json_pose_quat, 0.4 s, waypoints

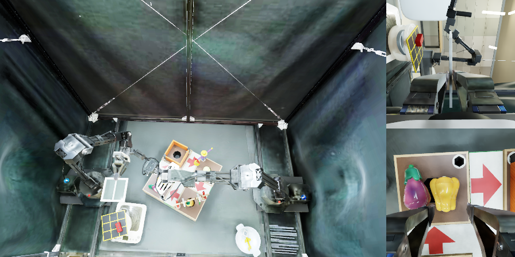R 22 95 134, 13 22 -97, 87 -49 1, 42. L 8 317 202, -100 0 1, 1 0 100, 4. Camera -220 -21 1244, 43 -1 -90, 3 -100 3
{"right": {"position": [0.022, 0.095, 0.134], "rotation": [0.063, -0.856, -0.500, -0.115], "gripper": 0.042}, "left": {"position": [0.008, 0.317, 0.202], "rotation": [0.503, 0.498, -0.496, -0.503], "gripper": 0.004}}

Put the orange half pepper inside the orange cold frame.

{"right": {"position": [0.020, 0.105, 0.104], "rotation": [0.063, -0.856, -0.500, -0.116], "gripper": 0.043}, "left": {"rotation": [0.503, 0.498, -0.496, -0.504], "gripper": 0.000}}
